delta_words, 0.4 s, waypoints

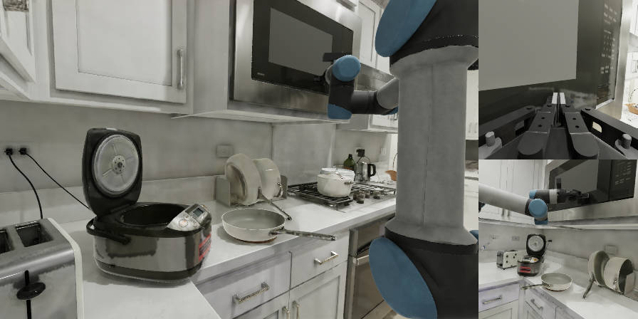R 364 -248 1019, 13 -9 99, 99 0 -13, 1. Camera 393, 0 9 100, 100 -3 0

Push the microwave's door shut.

R left 4 away 8 ccw 1 close 1
